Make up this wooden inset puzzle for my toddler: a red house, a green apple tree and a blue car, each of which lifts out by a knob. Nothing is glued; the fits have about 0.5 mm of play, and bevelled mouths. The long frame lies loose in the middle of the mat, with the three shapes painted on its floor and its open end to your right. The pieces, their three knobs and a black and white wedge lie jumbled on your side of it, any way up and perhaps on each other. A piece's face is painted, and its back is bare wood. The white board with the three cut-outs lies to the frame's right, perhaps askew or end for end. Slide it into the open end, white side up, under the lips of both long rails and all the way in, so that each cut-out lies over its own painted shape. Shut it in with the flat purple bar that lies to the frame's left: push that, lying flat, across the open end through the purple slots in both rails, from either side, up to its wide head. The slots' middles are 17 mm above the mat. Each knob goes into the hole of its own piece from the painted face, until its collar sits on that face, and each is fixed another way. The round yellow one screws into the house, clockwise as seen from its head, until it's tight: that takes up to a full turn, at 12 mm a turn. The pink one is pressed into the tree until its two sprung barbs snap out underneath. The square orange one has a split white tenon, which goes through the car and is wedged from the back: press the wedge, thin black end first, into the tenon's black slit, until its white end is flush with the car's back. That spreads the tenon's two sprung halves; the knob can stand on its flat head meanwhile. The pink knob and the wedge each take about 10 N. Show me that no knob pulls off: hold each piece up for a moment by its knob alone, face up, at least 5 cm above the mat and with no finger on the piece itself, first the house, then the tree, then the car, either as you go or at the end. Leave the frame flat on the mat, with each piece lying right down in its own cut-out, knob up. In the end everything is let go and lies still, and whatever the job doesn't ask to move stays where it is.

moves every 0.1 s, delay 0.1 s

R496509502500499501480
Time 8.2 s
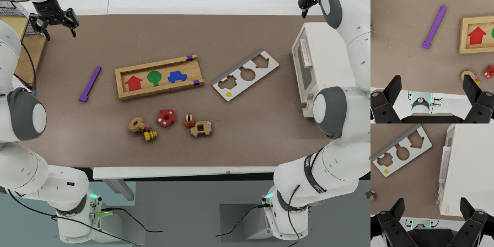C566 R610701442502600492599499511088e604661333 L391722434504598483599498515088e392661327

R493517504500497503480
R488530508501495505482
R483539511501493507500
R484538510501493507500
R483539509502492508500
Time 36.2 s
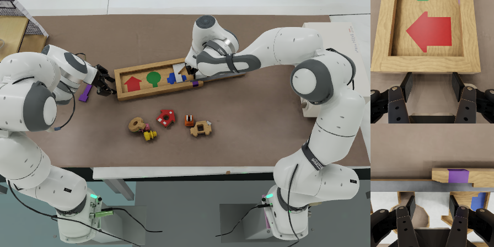C566 R517798447500600501402501478057e598683372 L423798431552585511522500402061e396664335

R482507501497500504490
R482507501497500504490
R483507501497500504490
R483507501497500504490
R483507501497500504490
R479506499498500504490
R474506498498500504490
R469505495498500504490
R464505493498501504490
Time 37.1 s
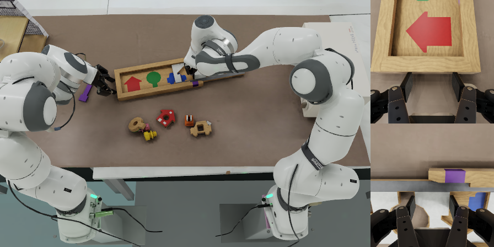C566 R515798447500600501402501478057e597684373 L423798431552585511522500402061e396664335

R460505492497501503490
R458504493498501503490
R455504493498500502490
R453502495498500500490
R451502495
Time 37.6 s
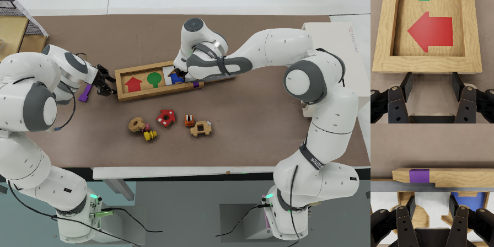C566 R502798442499600501402499479057e591687374 L423798430552585511521500402061e396664335

R450502496 L498500501
R450502498 L498500502
R450502499 L497500502
R450502499 L497500502
R450502499 L497500501
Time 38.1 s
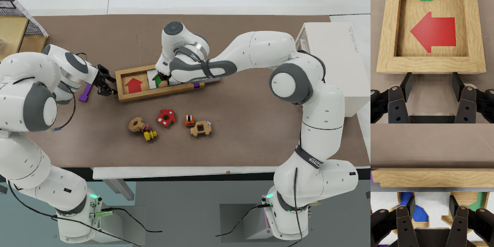C566 R486798438499600500402499478057e582692376 L423798430552585511521500402061e396664335

R450502500 L497501501
R450502500 L498501501
R454502501 L498501500
R457502501
R464502503500501498490
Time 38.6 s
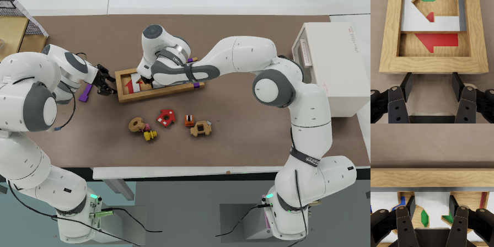C566 R467798434499600500402499478056e570701376 L423797431552585511522500402061e396664335

R470502504
R476502505
R481502505
R484502505
R486502505
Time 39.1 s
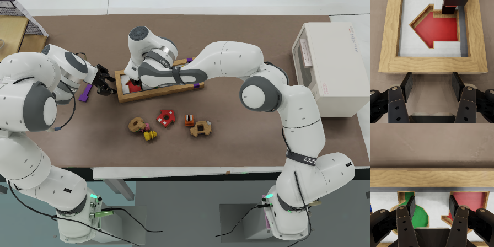C566 R457798432499600500402499478056e562707375 L423797431552585512522500402061e396664335

R489502505
R489502505
R488502504 L502501499
R489502504 L504501498
R490502503 L504501498
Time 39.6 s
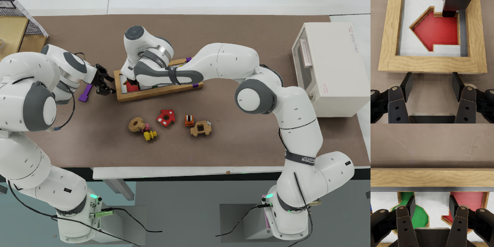C566 R455798432501600499402501479056e559709375 L421797431552585512523500403061e396664335

R494502504 L505501497
R497502504 L506501497
R500502505 L506501497
R501502505 L506501497
R501502505 L506501497
R501502505 L506501497
R501502505 L506501497
R501502504 L505501497
R501502504 L505501498
R500502503 L505501498
R500502503 L504501498
R500502503 L504501498
R500502503500500501514 L501495497
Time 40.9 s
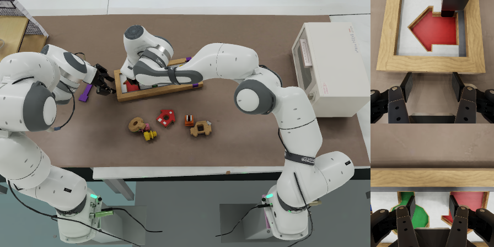C566 R456798433501600499402501479056e559710375 L422797431552585512523500403061e396664335

R500502503500500501509 L497489497
R500502503500500501509 L489477493499500501500
R501502502 L481465490498499502500
R502503500 L479465490499498502500
R502499499 L474463482498495505500
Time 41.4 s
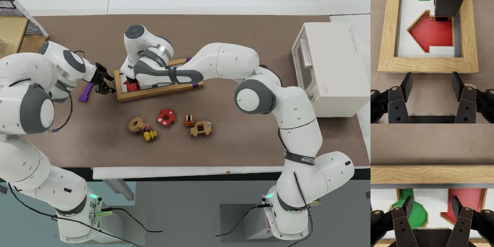C566 R455798434500600500402500479065e559710375 L421793430551586510521499402061e395663332

R502494499 L471466472496493508500
R502489499 L470466464494491510500
R504474494500501498500 L468459456493488513500
R505461489501503497500 L464453450493486516500
R510465478503508495500 L465453451494486516500
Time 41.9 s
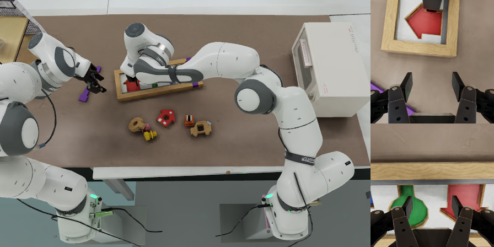C566 R455795435499600501402499480065e559709374 L413781422538592506530494405061e390660315

R515474469504513493500 L467456454496487514500
R518488465505514492500 L470465460497488512500
R523496459507517491500 L471470463498489512500
R526499459509519491500 L470472464497489513500
R524500468509515492500 L475479472498491511500
